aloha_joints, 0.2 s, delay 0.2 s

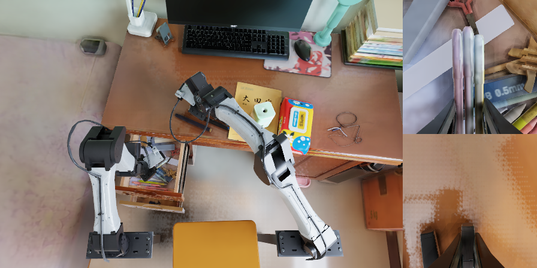R joints 37 154 141 -52 4 -23, 496 52 21, 39 21 -90, 82 -53 23, 13. L joints -1 147 46 26 17 49, 311 258 -218, 24 -29 -93, -78 -62 -1, 29. Camera 42 46 921, 35 -1 -94, -1 -100 0
[-0.009, 2.562, 0.795, 0.455, 0.293, 0.857, 0.29, 0.650, 2.687, 2.468, -0.903, 0.066, -0.408, 0.14]

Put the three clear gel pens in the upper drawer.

[-0.016, 2.567, 0.786, 0.462, 0.292, 0.850, 0.00, 0.651, 2.702, 2.490, -0.912, 0.059, -0.415, 0.00]
